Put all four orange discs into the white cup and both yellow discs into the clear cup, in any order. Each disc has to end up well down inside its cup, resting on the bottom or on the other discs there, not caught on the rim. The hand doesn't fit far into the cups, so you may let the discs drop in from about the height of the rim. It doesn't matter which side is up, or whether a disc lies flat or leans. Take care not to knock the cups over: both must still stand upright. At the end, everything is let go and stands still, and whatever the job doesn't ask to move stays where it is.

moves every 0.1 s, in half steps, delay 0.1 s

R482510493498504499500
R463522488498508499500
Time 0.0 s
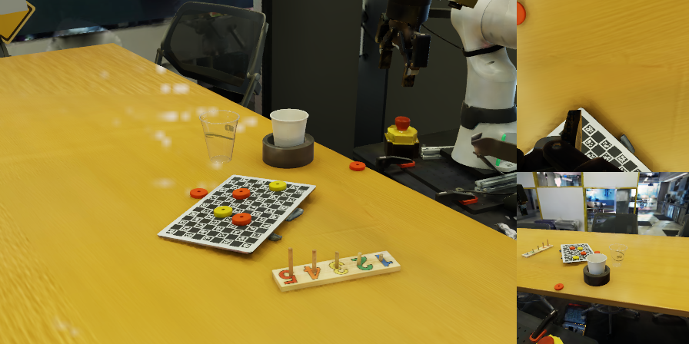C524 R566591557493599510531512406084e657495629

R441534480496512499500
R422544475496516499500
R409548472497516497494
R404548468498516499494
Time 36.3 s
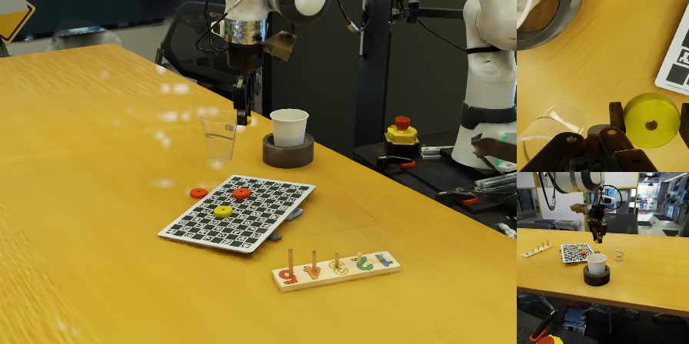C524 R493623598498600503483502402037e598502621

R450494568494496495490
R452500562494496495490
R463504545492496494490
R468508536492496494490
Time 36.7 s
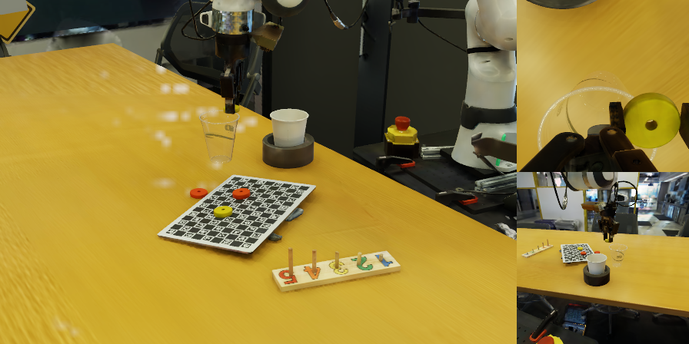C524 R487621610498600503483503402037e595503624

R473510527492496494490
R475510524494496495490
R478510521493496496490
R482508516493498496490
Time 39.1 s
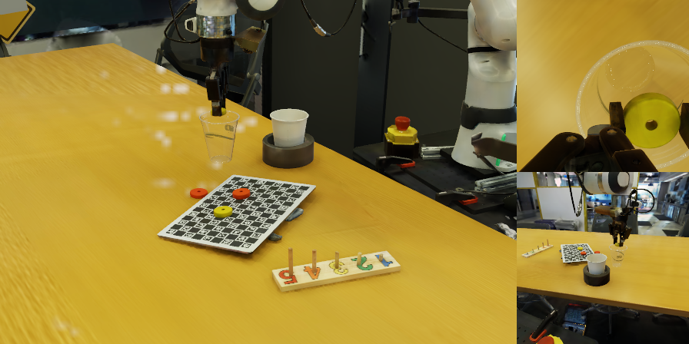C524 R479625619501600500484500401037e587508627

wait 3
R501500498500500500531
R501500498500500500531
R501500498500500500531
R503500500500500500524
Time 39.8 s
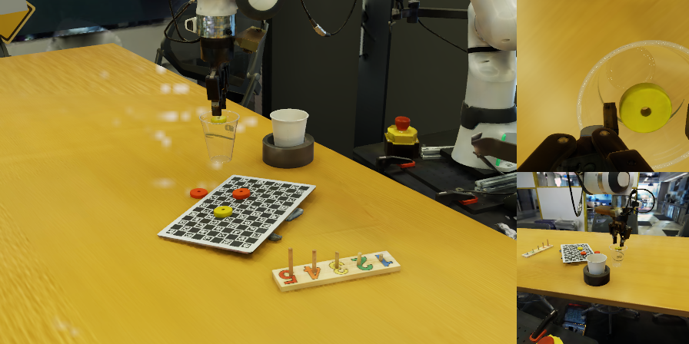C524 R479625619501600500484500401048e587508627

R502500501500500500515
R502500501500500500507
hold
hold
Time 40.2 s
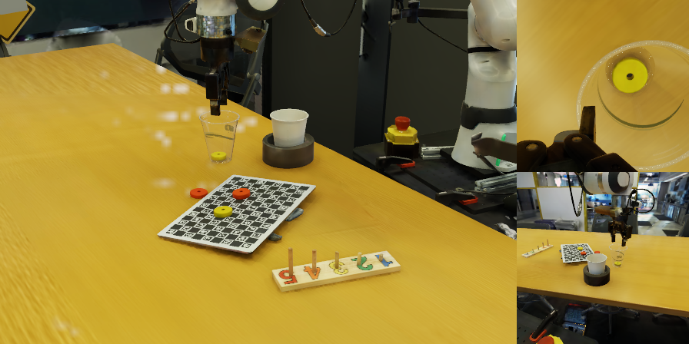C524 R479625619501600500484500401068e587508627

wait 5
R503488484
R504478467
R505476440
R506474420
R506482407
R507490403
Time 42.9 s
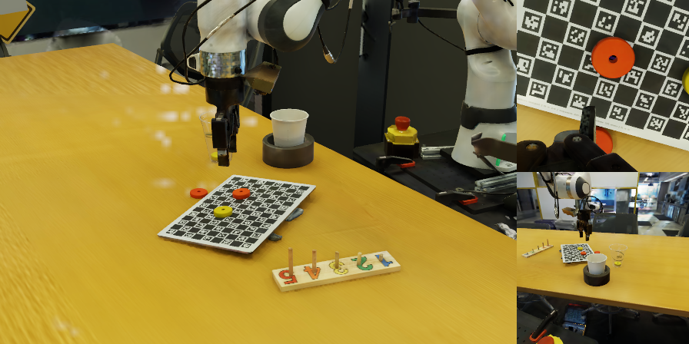C524 R487632557503600498484498401068e582515609

R480542440505500507500
R478540451503502505500
R476536463505502507500
R475534467505502507500
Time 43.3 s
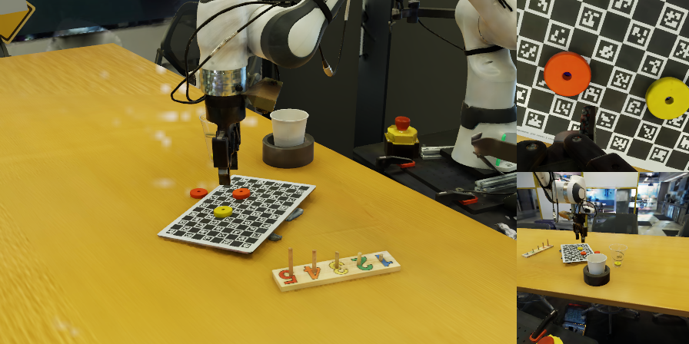C524 R488637549503600498485499401068e579520604

R477532471505502507500
R479528472505500507500
R479528478504500508500
R478528482504500508500
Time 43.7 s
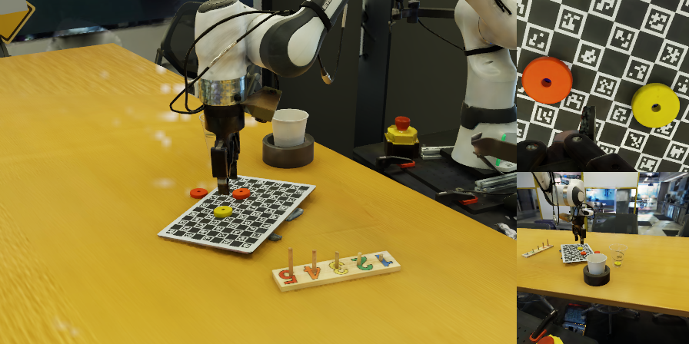C524 R487640545504600498485499401068e577522603

R480528486504502508500
R480528486505502507500
R480526486505500507500
R480520489504500508500
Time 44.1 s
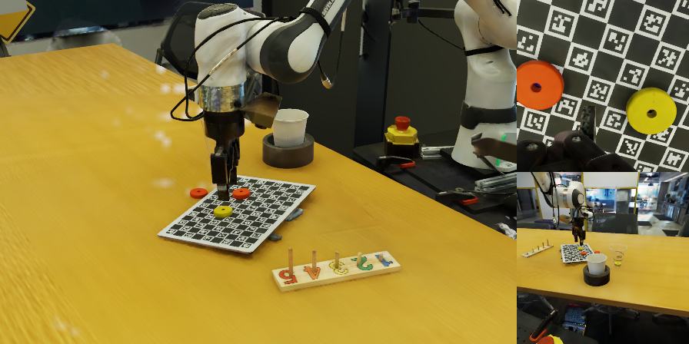C524 R487643544504600498484499401068e576524602

R479516491504500508500
R481512492504500508500
R481510495505500507500
R481510495505500507500
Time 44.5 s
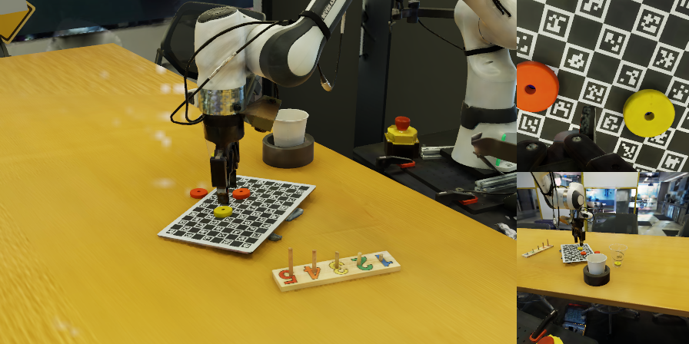C524 R487644543504600498484499401068e576525601

R482510493505500507500
R485510493505500507500
R488508496
R493506499
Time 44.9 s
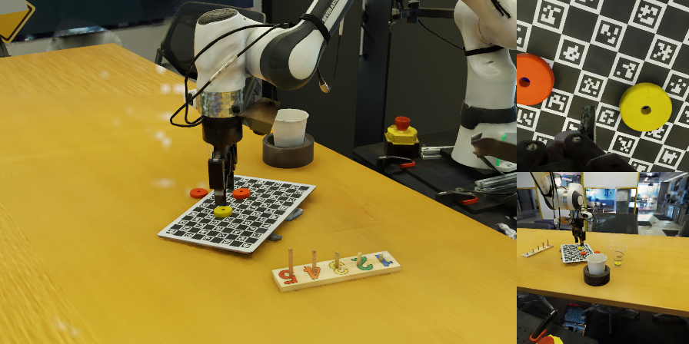C524 R486645543501600500485500401068e575526601

R496502502
R497498503
R499496504
R500496503
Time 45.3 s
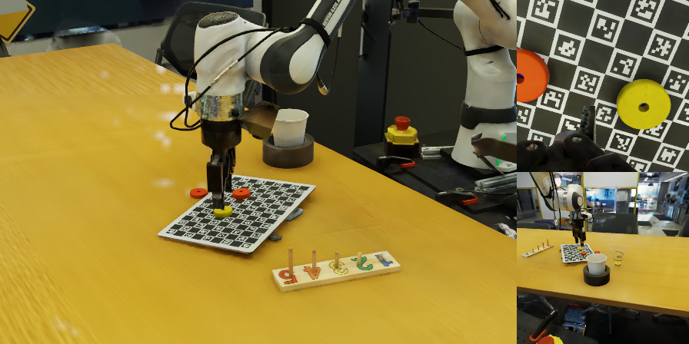C524 R485645542500600500485500401068e575527600

R503498503
R504498501
R504498501
R504498501
R504498501
R504498501
R504498501
R504498501
R504498501
R504498501
R504498501
R504498501
R506512502
R506526502
R506534502
R500540500
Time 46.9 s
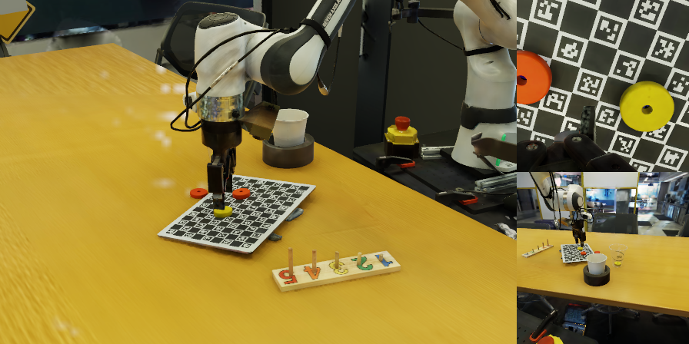C524 R485646543501600501485501401068e575527600

R496532499
R491526498
R488518498
R488512498
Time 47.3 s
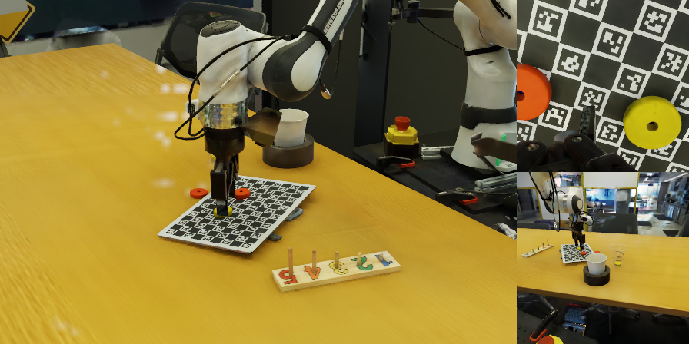C524 R486649543501600501485501401068e575527600

R488510498
R488510498
R490510500499502502460
R491510498499502502460
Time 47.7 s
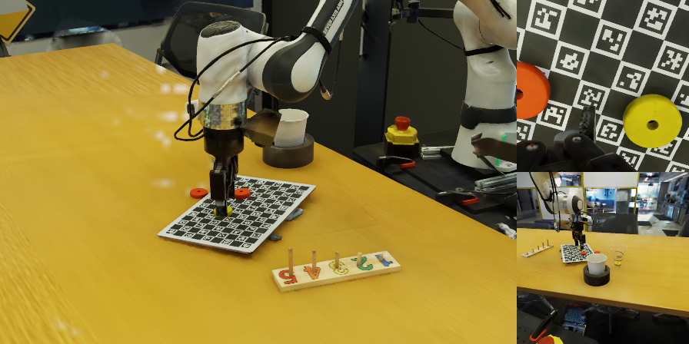C524 R486650543501600500485501401067e574528600

R494506498500500500460
R495502496500500500460
R495498496500500500460
R497496497500500500463
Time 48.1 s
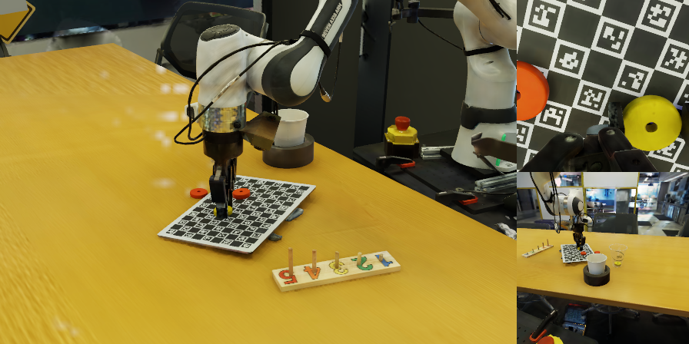C524 R485651543500600500484500401038e574529599

R500498497500500500463
R501500498500500500463
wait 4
R502476501
R502452501
R500424518
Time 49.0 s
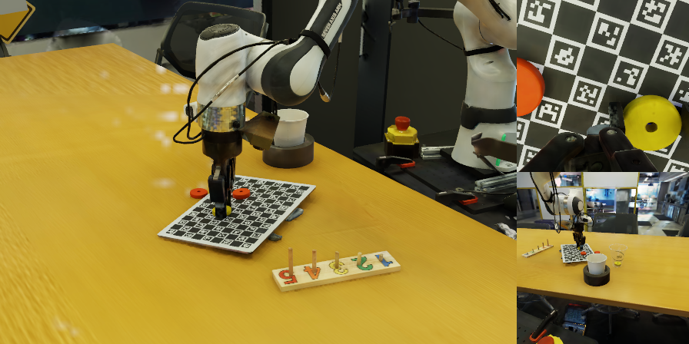C524 R485650542500600500485500401037e574528599

R504400537
R509398562
R512404580
R518422595
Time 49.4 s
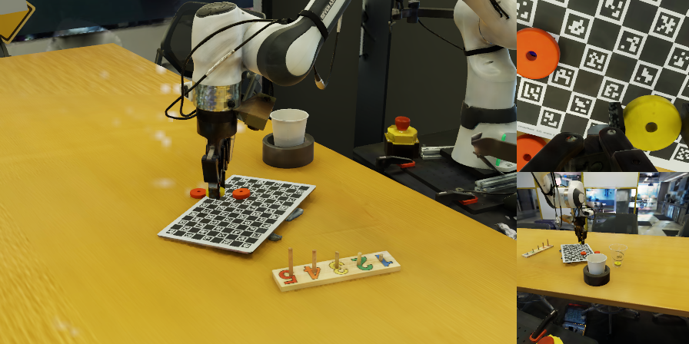C524 R481640546498600501483500401037e576524602

R523438601498498493490
R527450602498498493490
R530456599495498493490
R533458599495496493490
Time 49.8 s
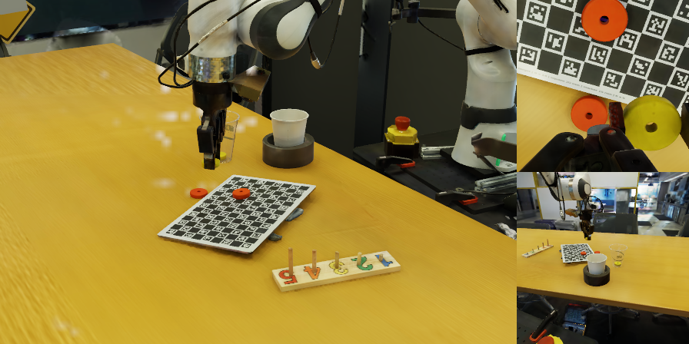C524 R479631559498600502483502402037e579518607

R533460599495496493490
R533462599495496493490
R533464599495496493490
R531468598494498495490
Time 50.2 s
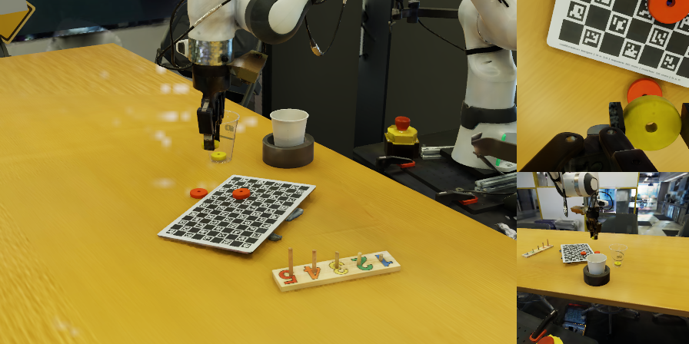C524 R478627574498600502483502401037e582514613

R531470598494498495490
R530474597494498495490
R530476597494496495490
R528480595494496495490
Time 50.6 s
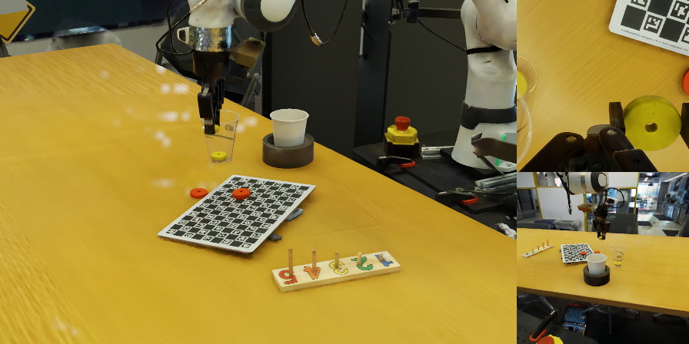C524 R477624589499600503483502402037e585511617

R529482594493496496490
R528486592493496496490
R527488584493496496490
R527490561494498498490
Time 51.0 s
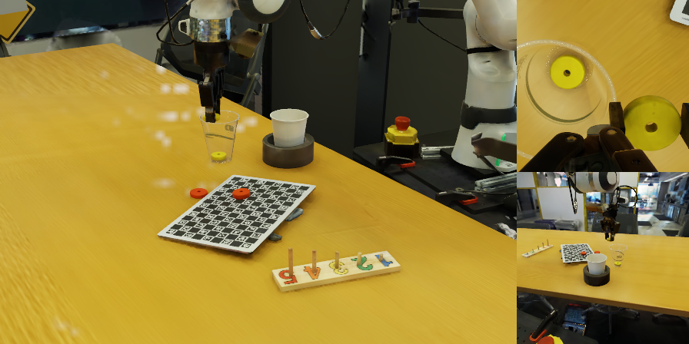C524 R477623604499600503483503401037e586510622

R525494549494498498490
R526498537493498499490
R525498533493496499490
R523498529493496499490
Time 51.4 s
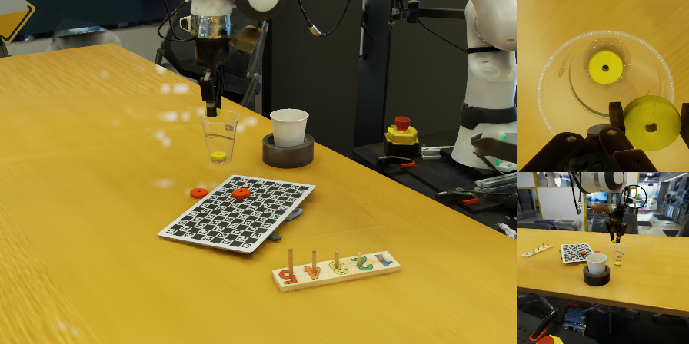C524 R477624613500600503483503402037e586509624

R521496525492496501490
R519500518492498501490
R520502514492498501490
R520506511492498501490
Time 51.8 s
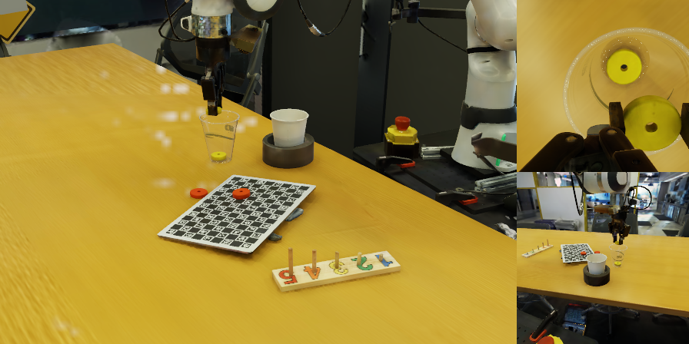C524 R477624617501600503483503402037e586509625

R518508510492498501490
R516510508492498501490
R516506505492498501490
R514504501492496501490
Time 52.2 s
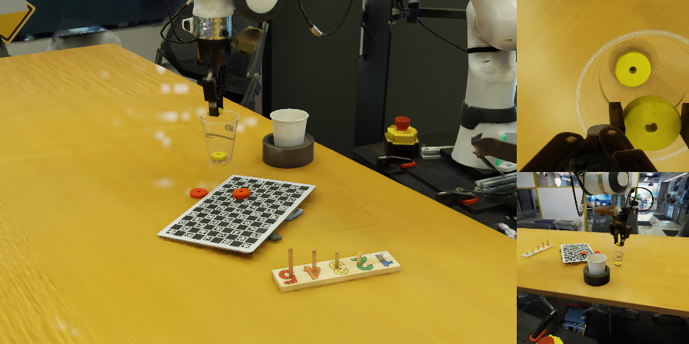C524 R478626619501600503483503402037e586509626

R513502497492496501490
R514500496492498501490
R514500496492498501490
R514500496492498501490
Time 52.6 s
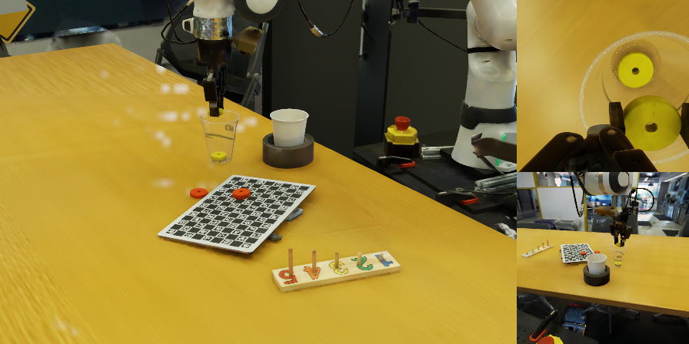C524 R478626619501600503483503401037e586509626

R513500497494498501490
R511496499
R510492498
R507492498
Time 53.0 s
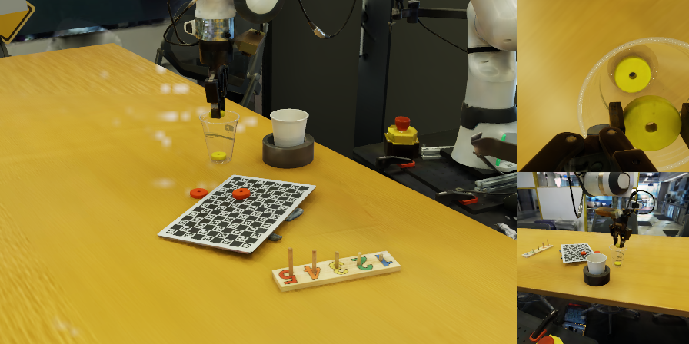C524 R479627619501600500484500401037e586509626

R505492497
R503496497
hold
hold
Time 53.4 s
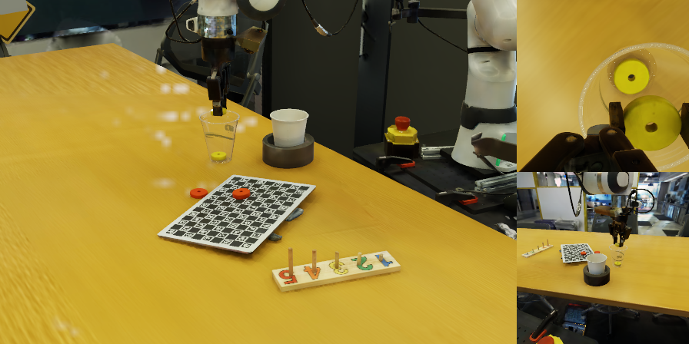C524 R480625619500600500484500401037e588508626

R497504500
R497504500
R496504502
R497504500
R497504500
R496504499
R496504499
R497504500
R497504500
R497502500
R496502502
R494500501
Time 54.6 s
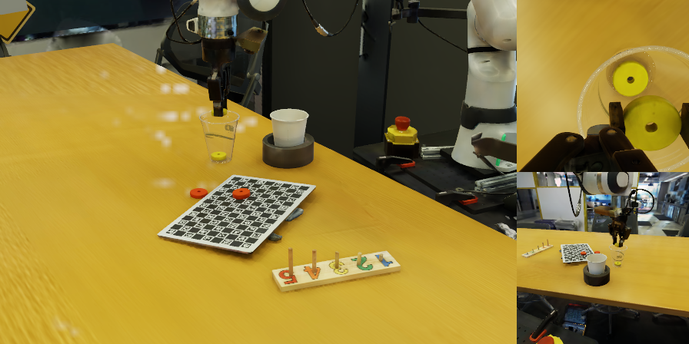C524 R480626619501600500484500401037e588508626

R494500501
R494500501
R496498499
R497498500500500500531
R497498500500500500531
R497500500500500500531
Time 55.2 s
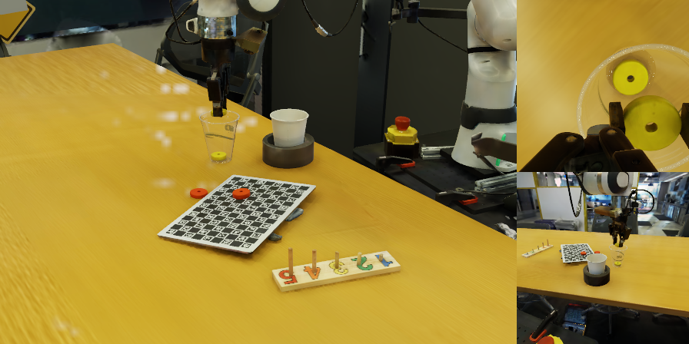C524 R480626619500600500484500401041e588508626

R500500500500500500524
R500500500500500500515
R502500501500500500506
hold
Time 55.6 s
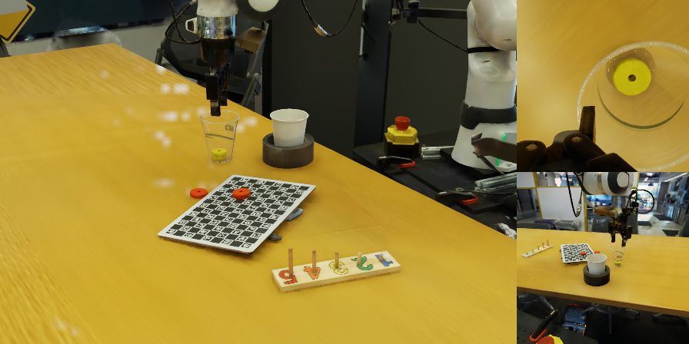C524 R479626619500600500484500401069e587508626

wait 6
R498492480500504500500
R494486459500508500500
R489482434500512500500
R486482416501514498500
R486486406503514497500
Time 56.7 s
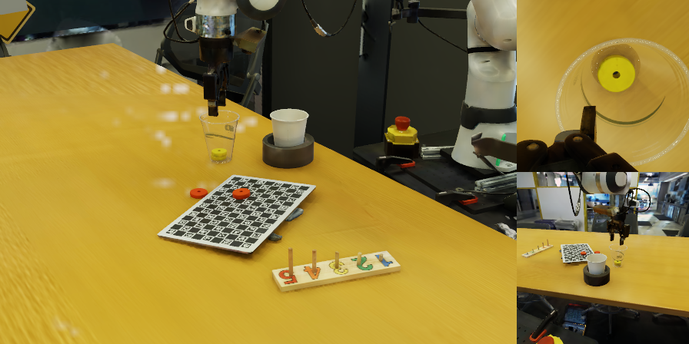C524 R478624614499600499481499402068e587509625

R486492403503514497500
R483502406503514497500
R482508411503514497500
R481514415504514495500
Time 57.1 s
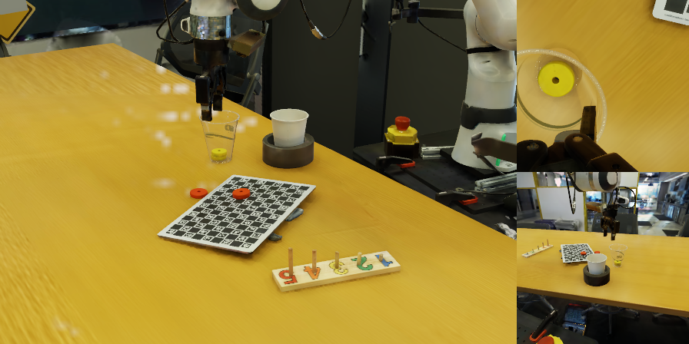C524 R476623599499600498474498403068e586510621

R480520417505514497500
R479528418505516497500
R481534420505514497500
R481544425507514498500
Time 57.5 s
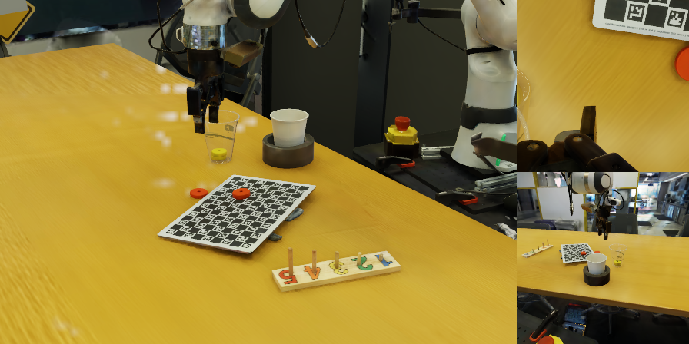C524 R474625585499600497467497406068e582514617

R480552432507514498500
R482562444507514498500
R480566455507512498500
R481558469507510501500
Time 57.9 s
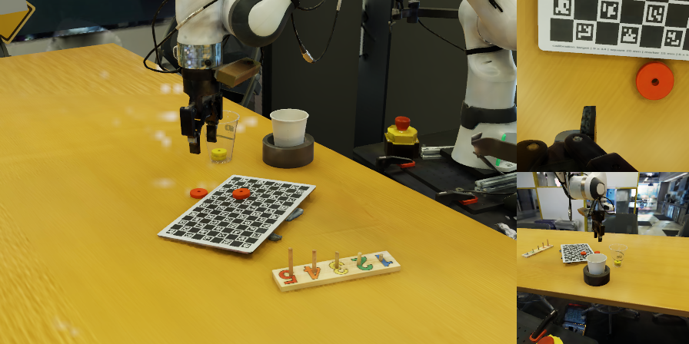C524 R474633574501600497461497408068e577519612

R481552482506508502500
R482544490507508504500
R485536496507508504500
R486530499507506504500
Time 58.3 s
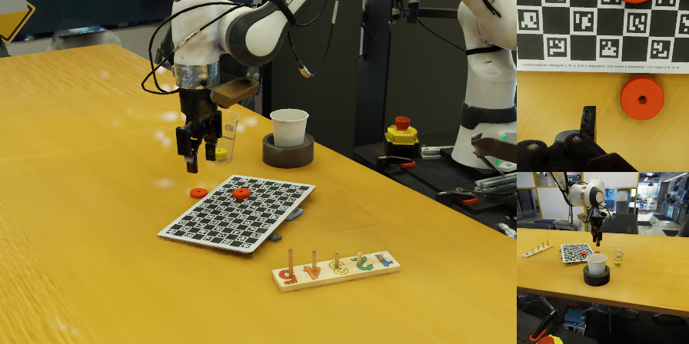C524 R473641570502600497457498410068e574524610

R487524500507504504500
R489520501507502504500
R490520502507502504500
R490520502507500504500
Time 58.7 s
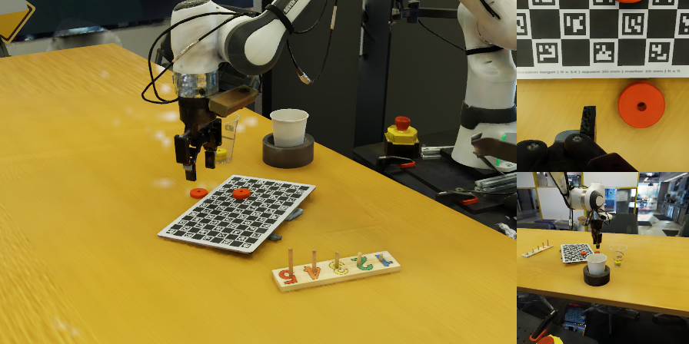C524 R472644570502600497455498411068e572526609

R490522502507500504500
R490516502507500504500
R491510505507500504500
R491506505507500504500
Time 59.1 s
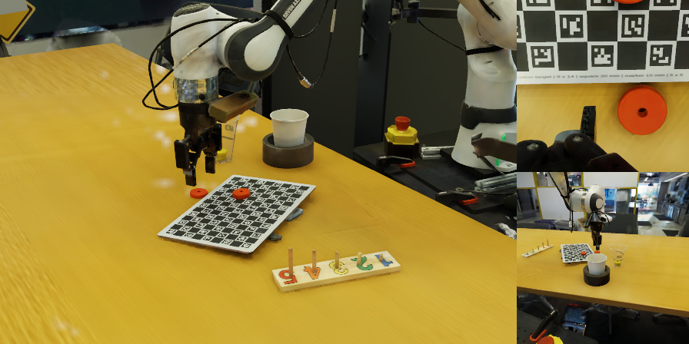C524 R472647569502600496454498411068e571527609

R491502505507500504500
R492502504507500504500
R492502504507500504500
R493502502507498504500
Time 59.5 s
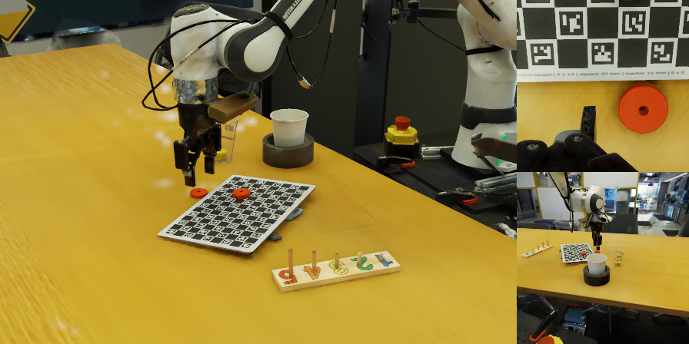C524 R472647570501600497454498411068e571528609

R496502502
hold
hold
hold
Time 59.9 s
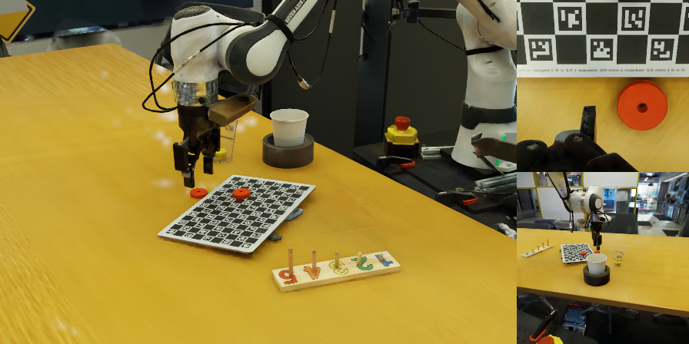C524 R471647570500600500455500411068e571528607

hold
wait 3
R500518500
R496538502
R497546503
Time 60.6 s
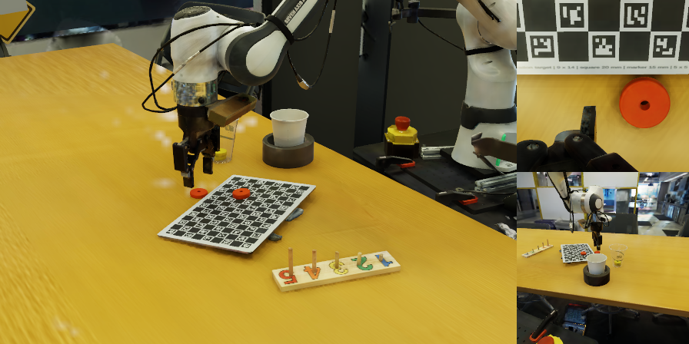C524 R471648570500600500455500411068e571529607

R497546503
R496532502
R496514502
R494502501
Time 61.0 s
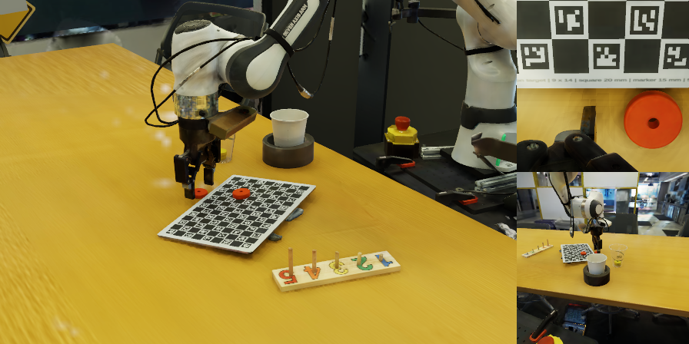C524 R471655570500600500455500411068e569531607

R497496500
R497496500
hold
R502498501498500499460
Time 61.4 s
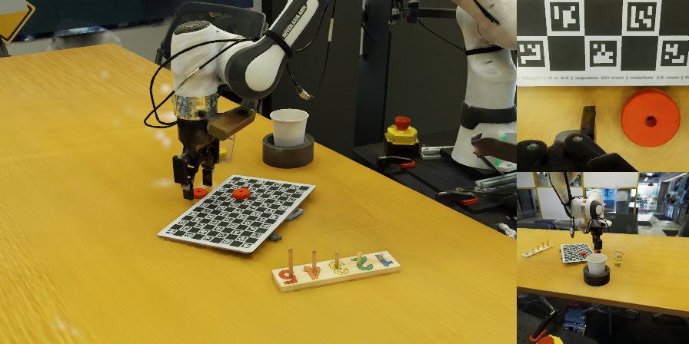C524 R470654570500600500455500411068e569532607

R502500501498500499460
R502500501498500499460
R502500501498500499460
R503500500498500499460
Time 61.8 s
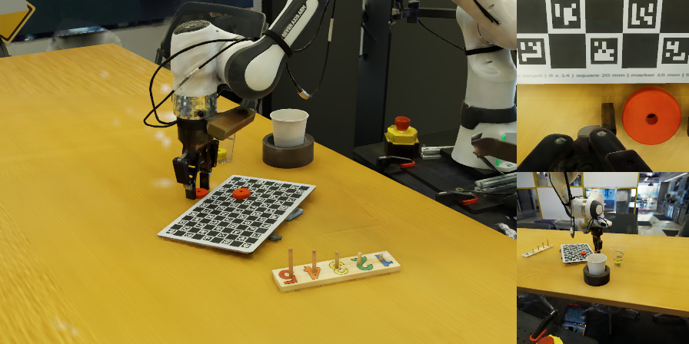C524 R470654570500600500454500411042e569532607

R504500498498500499463
R504500498498500499463
R504500498498500499463
R504500498
